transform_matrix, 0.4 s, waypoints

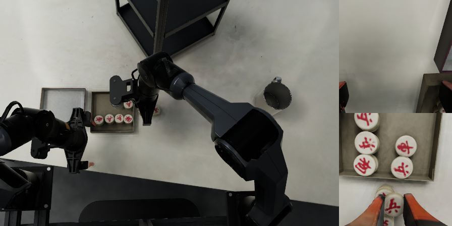R 257 32 43, -6 13 -99, 98 17 -4, 23. L 127 157 29, 6 -31 -95, 99 13 2, 100. Camera -2 0 858, 28 -6 -96, 11 -99 9
right matrix: -0.164 0.985 -0.058 0.257 0.977 0.170 0.125 0.032 0.133 -0.036 -0.990 0.043; gripper: 0.023
left matrix: -0.111 0.992 0.061 0.127 0.943 0.125 -0.309 0.157 -0.314 0.023 -0.949 0.029; gripper: 0.100

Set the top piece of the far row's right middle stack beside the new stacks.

right matrix: -0.176 0.983 -0.050 0.258 0.973 0.181 0.144 -0.026 0.151 -0.023 -0.988 0.044; gripper: 0.012
left matrix: -0.116 0.993 0.036 0.125 0.946 0.122 -0.299 0.157 -0.302 0.000 -0.953 0.027
